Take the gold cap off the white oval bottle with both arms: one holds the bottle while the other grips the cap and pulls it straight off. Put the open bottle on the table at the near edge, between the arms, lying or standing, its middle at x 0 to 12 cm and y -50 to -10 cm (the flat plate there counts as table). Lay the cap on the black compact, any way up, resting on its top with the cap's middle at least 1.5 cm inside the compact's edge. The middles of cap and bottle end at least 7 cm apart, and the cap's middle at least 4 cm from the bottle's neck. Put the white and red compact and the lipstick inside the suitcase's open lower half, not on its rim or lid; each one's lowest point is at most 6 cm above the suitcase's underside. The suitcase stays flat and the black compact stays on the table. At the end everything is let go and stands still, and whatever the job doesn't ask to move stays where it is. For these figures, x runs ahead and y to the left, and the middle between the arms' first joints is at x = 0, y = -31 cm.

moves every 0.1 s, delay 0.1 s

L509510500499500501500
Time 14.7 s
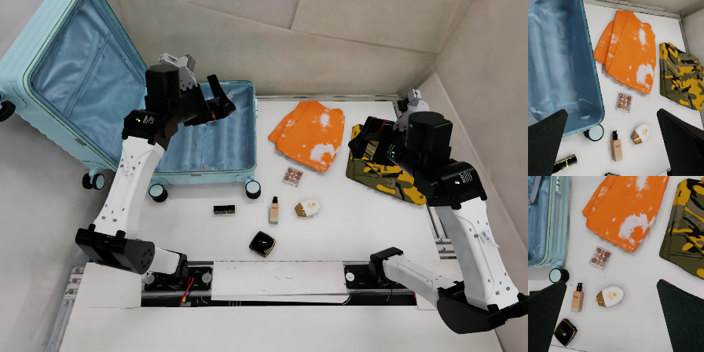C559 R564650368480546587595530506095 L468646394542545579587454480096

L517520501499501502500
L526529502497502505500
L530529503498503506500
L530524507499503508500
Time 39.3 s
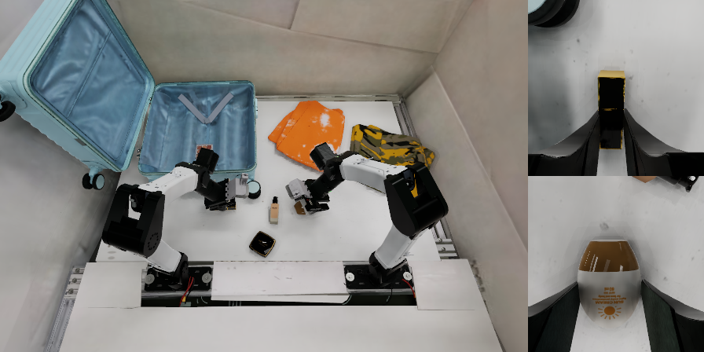C559 R533731361446583482465497594060 L463732362547588504504502400022

R499456491497499500490 L506448490496500498490
R498444495 L506434493498500497490
R498439495 L505431489498500498490
R500449492 L503445483495500499490
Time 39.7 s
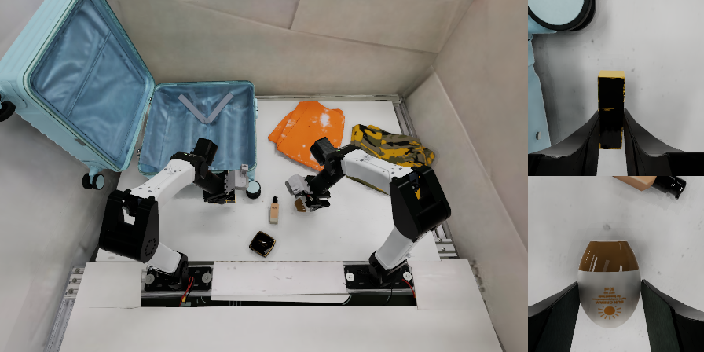C559 R533722361447583482465498594060 L464719364548588505504504400022

R502461488496499499490 L502459479493500499490
R503478486495499499490 L501480478492500499490
R503488487496499499490 L502493480493500499490
R501495490497499500490 L503499483495500499490
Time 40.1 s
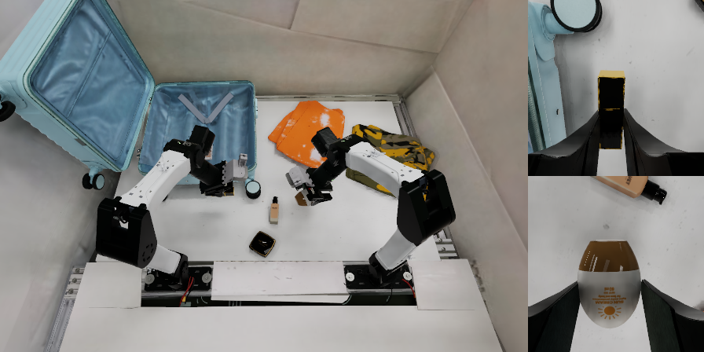C559 R533714361447583481465499594060 L464709364548588504504503400022

R500497492 L504502486496500498490
R500497492 L504502487496500498490
R500497492 L504501487496500498490
R500497492 L505500488497500498490
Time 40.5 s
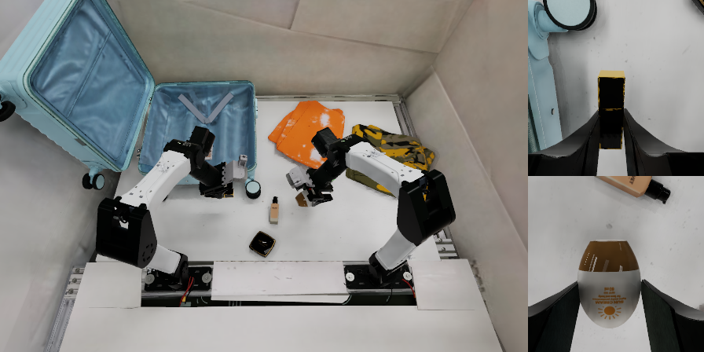C559 R533714360447583481465500594060 L464709363547588503504501400022

R500497492 L505500488497500498490
R500497492 L505500488497500498490
R500497493 L505500488497500498490
R499496494 L505499489497500498490
R499496494 L505499489497500498490
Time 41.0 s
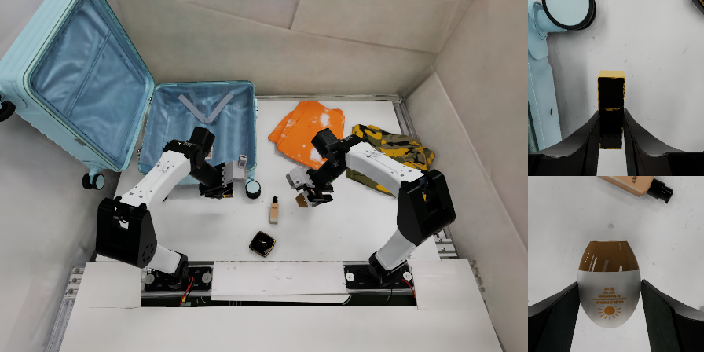C559 R533714360448583480465500594060 L464709362547588503504501400022

R499496494 L504499490497500498490
R499496494 L504498491498500498490
R499496494 L504498491498500498490
R499496494 L504498491498500498490
R499496494 L504498491498500498490
R500496494 L504498491498500498490
R500496495 L503498492
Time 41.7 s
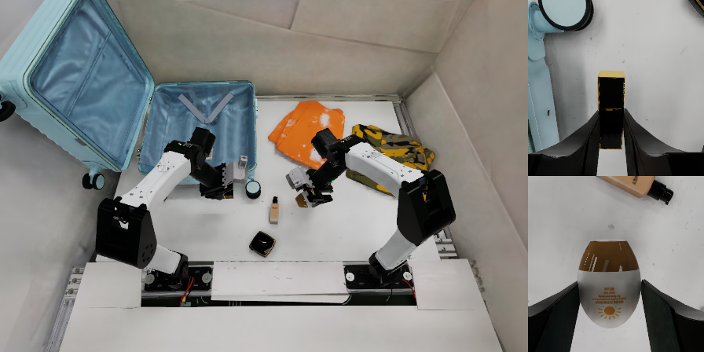C559 R533714360448583480464500593060 L464709362547588502504500400022

R500497496 L502499494
R500499497 L501500496
R499499497 L500501496
R499499497 L500501497
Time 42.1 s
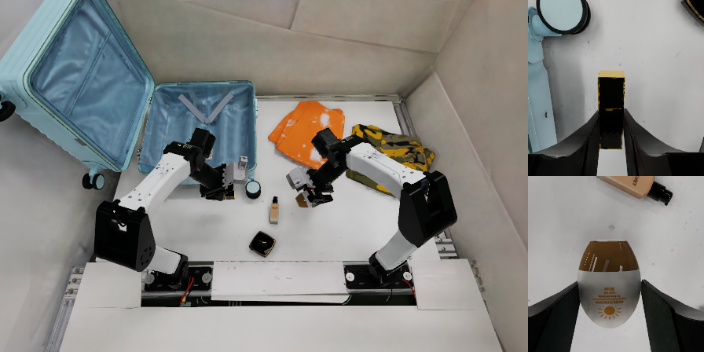C559 R533713359447583480464499593060 L465709361549587502505500400022

R499499497 L500501497
R499499498 L500501497
R500499498 L500501497
R499499498 L500501497
L500501497
L500501497
L500501498
L499501498
L499501498
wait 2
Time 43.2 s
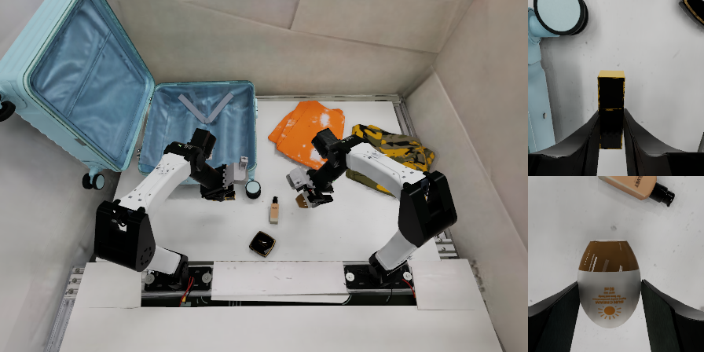C559 R533713359447582480464500593060 L465709360549587502505499400022

hold
hold
hold
hold
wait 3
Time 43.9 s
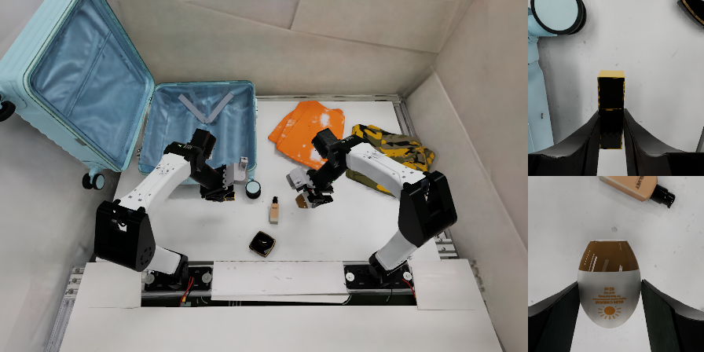C559 R533713359447582479464500593060 L465709360549587501505499400022

L500488507500497500490
L500476514500494500490
L501466525500487500490
L502460536501480500490
L500467540500475500490
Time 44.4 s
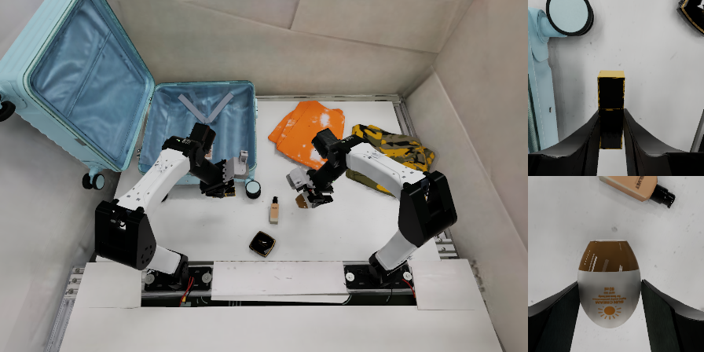C559 R533713359447582479464500593060 L466703362549587504509499400022

L497474541499471502490
L494481545499469503490
L493485550500468503490
L493490554501467503490
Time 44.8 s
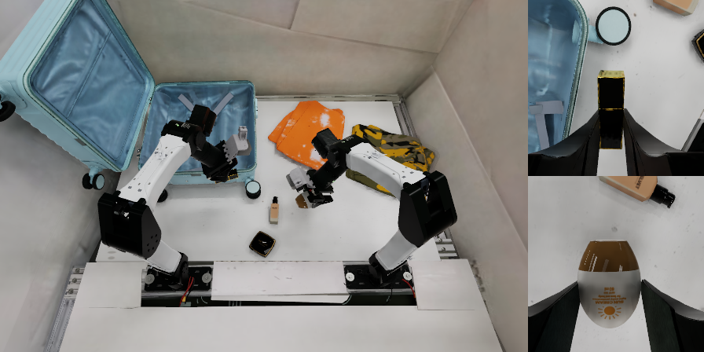C559 R533713359447582479464500593060 L468695371549586512528497404022

L493492558502467503490
L494495562504467503490
L494496564505467503490
L493500564506466503490
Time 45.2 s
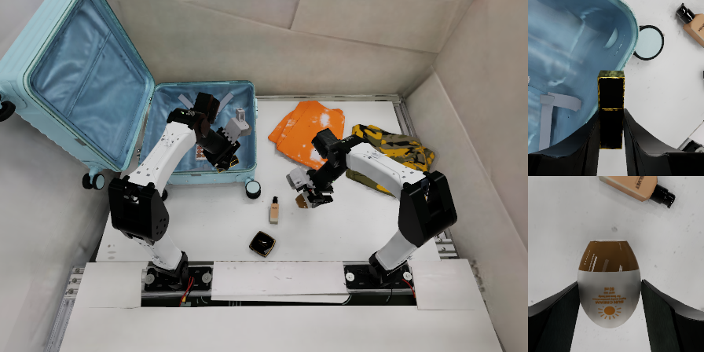C559 R533713359447582479464500593060 L468695382543588520552493415022

L493502564506466503490
R492495501499502505490 L493507564507466503490
R484491500498504510490 L493509564508466503490
R478487500496507516490 L492514561508466503490
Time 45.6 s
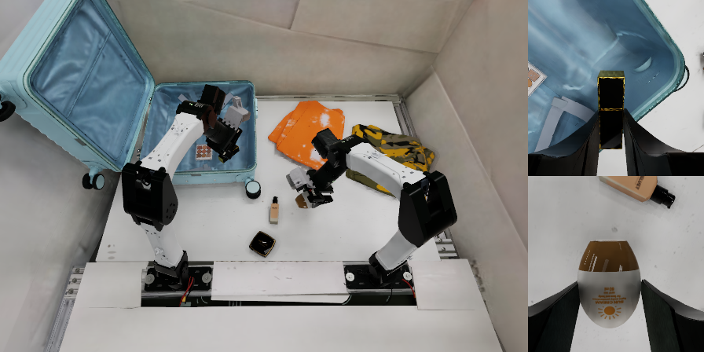C559 R533713358446582479464501593060 L469699395533590529576493435022

R474484500495509521490 L493517559509466503490
R472482500495510524490 L494520556509466503490
R473483499494511525490 L494521555510466503490
R473483500494511526490 L494523553510467503490
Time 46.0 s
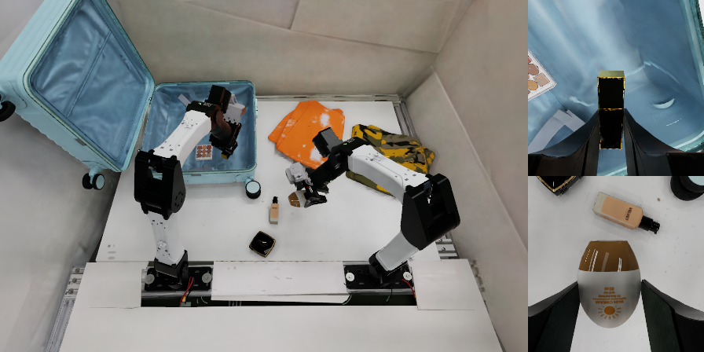C559 R526709358432571479470499595060 L468708405521591535591495458022

R473483503494511526490 L495524551511467503490
R474482504495510526490 L497523546511473503490
R475481506496509524490 L498520541511479503490
R479482507497508521490 L499516537511484502490
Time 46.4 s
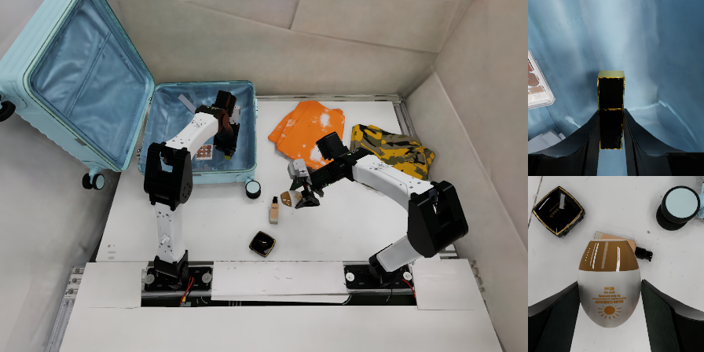C559 R519706356418554482479500598060 L467719412509592538598497483022

R484484507499506516490 L498507532511489502490
R486486507500505514490 L498506527511492503490
R488487505500504512490 L497507523510494503490
R489489504500504510490 L496510520508495504490
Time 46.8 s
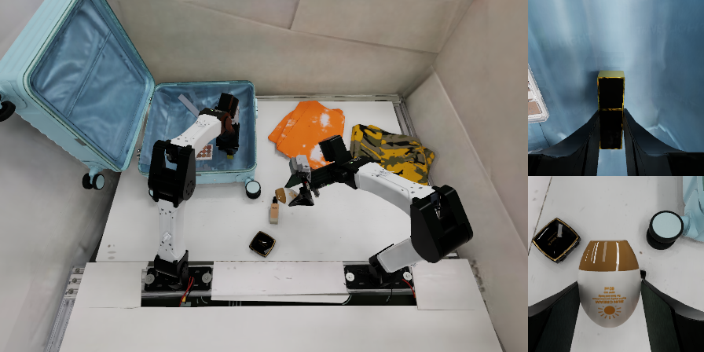C559 R515703357410542486486501599060 L467723417507591542600497491022

R490489503500503509490 L496514517506496504490
R490490502501502508490 L495514516506496504490
R490491500501501508490 L495514515506497504490
R491492499501501508490 L495514514506497504490
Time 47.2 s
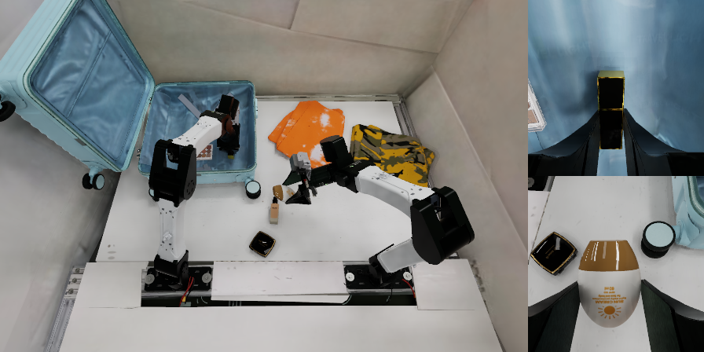C559 R513701359408536489489502599060 L468725418507590543600497492022

R492493499501501507490 L496512515506497504490
R494493500502501506490 L496509516506497504490
R495494500502501505490 L496507515506497504490
R496495500502500504490 L495505514505497504490
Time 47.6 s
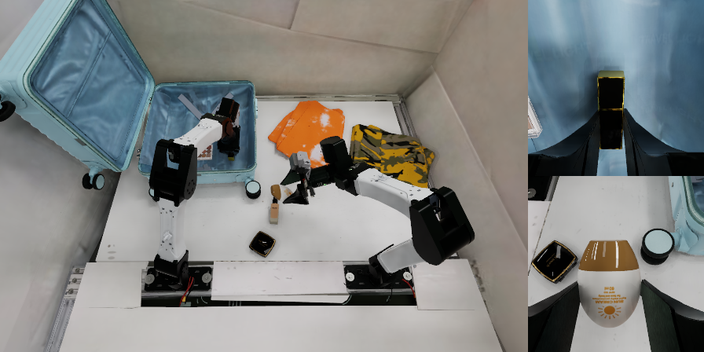C559 R511700359406533490490503599060 L468728418507590543600497492022

R497496499502500503490 L495504514505497504490
R498497499502500503490 L495504514505497504490
R498497499502500503490 L495504514505497504490
R498498499503500503490 L495504514505497504490
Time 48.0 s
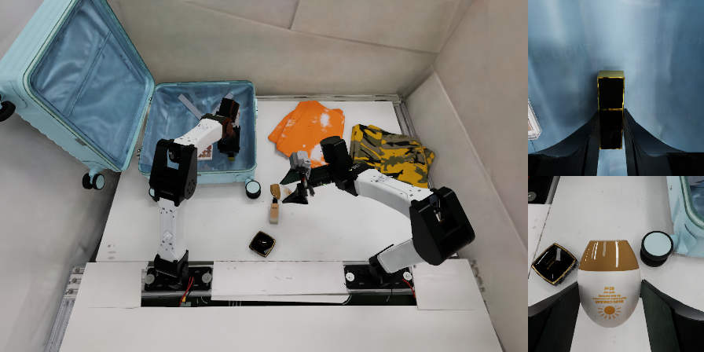C559 R511700359406532490491503600060 L468728418507590543600496492022

R498498498503499502490 L495503514505497504490
R499499498503499502490 L495503514505497504490
R499498498502499502490 L495503512505497504490
R499498499502500502490 L496503511504497504490
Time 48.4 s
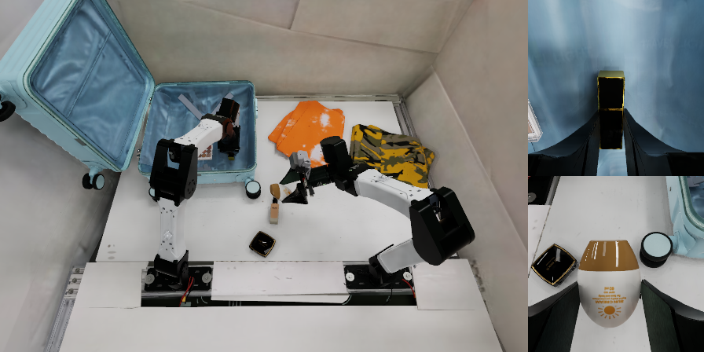C559 R511700359406531490491503600060 L468728419506589544600497492022

R499498499502500502490 L496502510504497504490
R499498499503500502490 L496502509504497504490
R499498499503500502490 L496502509503497503490
R499499499502500502490 L496503509503498503490
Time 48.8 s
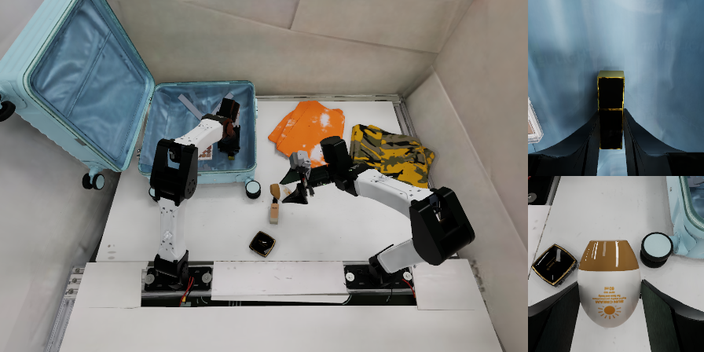C559 R511700359406531490490503599060 L467728419505589545600498492022

R499499499502500502490 L497502509503498503490
R499499499502500502490 L497502509503498503490
R499499499502500502490 L497502509503498503490
L497502509503498503490
R499499499 L496502509503498503490
R499498500 L497502508503498503490
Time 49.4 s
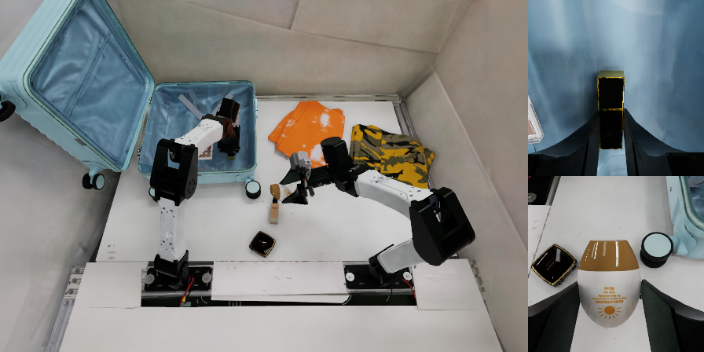C559 R511700359405531490491502600060 L467728419505589545600498493022

R499497500 L497502507502498502490
L498502505
L498502504
L498502504
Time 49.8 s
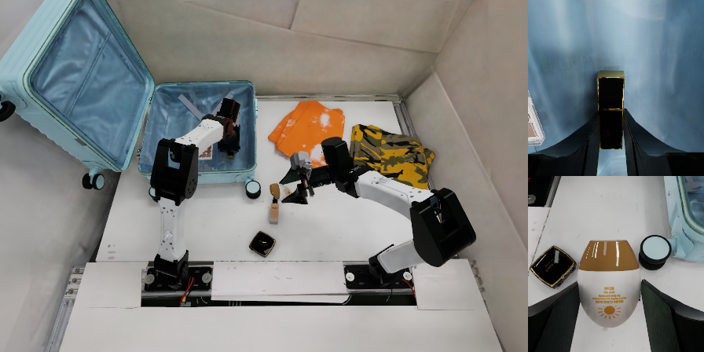C559 R510699359405530491490501600060 L467728420504588547600499493022

L498502504
L498502504
L498502504
L498502504
L498502503
L498502501
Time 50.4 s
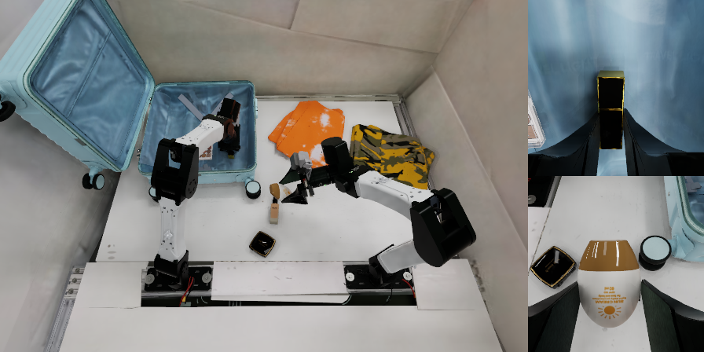C559 R510699359405530491490501600060 L467728421503588548600500494022

L498502500
L498502499
L498502499
L498502499
L498502499
L498502499
L498502499
L498502499
L498502499
L498502499500500501520
L498502499500500501520
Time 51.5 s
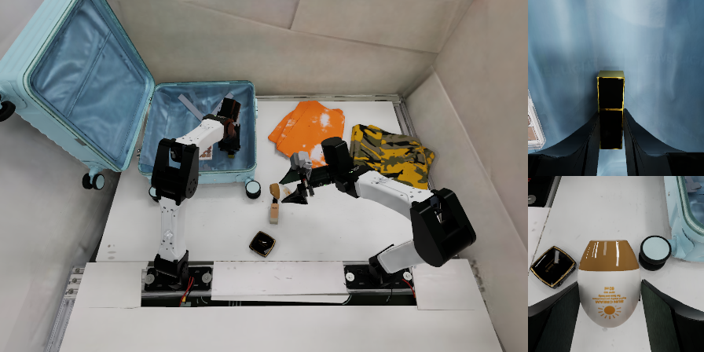C559 R510699359405530491490501600060 L467728421503588548600500494022

L498501499500500501518
L493502499
L492502499
L492502499
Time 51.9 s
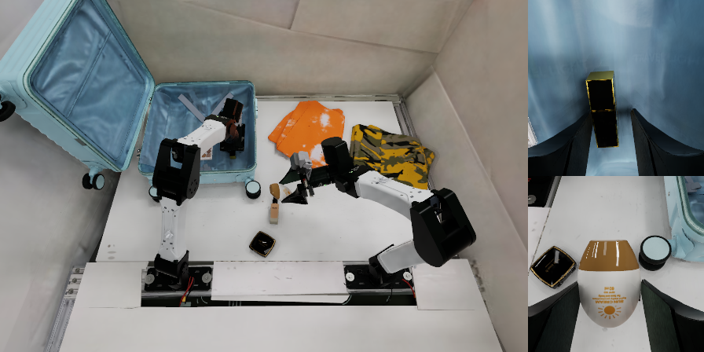C559 R510699359405530491490501600060 L469728421504587548600499493040

L492502499
L492488498
L492474498
L494453493498499498500
L497433489498499493500
L505420481498499484500
L508431480500500484500
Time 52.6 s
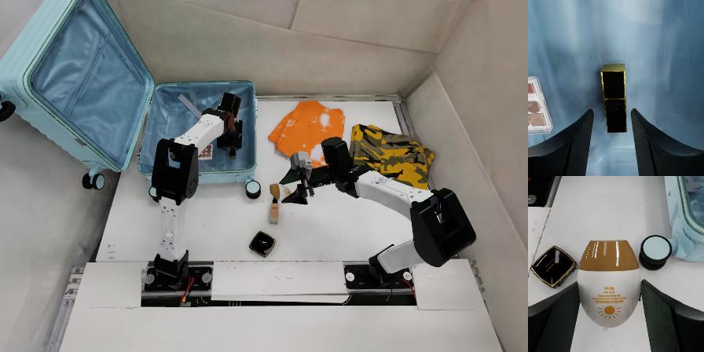C559 R510699358405530490490501600060 L466722421501589545600501496040

L513424472500500478500
L517428467500500477506
L521432461500500474506
L522438457500500474507
